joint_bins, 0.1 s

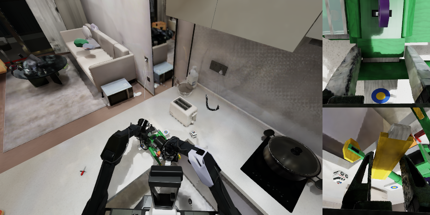R joints 51 128 -113 61 -17 -122, 309 -27 145, 22 -2 -97, 15 99 1, 30. L joints -22 134 -109 37 -9 31, 456 115 81, 21 -31 -92, -81 -58 1, 54. Camera -50 2 966, 70 3 -72, 4 -100 0

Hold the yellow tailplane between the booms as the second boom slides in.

128 128 128 128 128 128 42 128 128 129 127 128 127 104
